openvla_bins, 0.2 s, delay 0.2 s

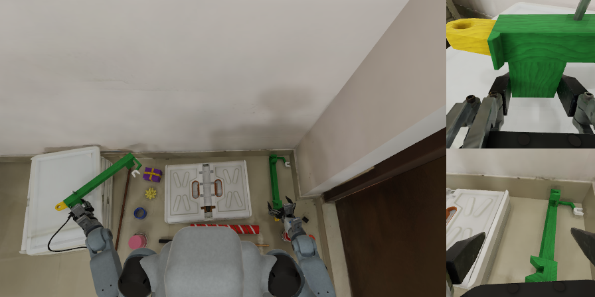R 283 267 1327, -23 -54 81, 96 -24 12, 101. L -728 269 1247, -69 -40 61, 70 -60 39, 46. Camera 1568, 2 -37 -93

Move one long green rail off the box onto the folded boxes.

128 128 128 128 128 128 255 116 133 125 130 125 120 2
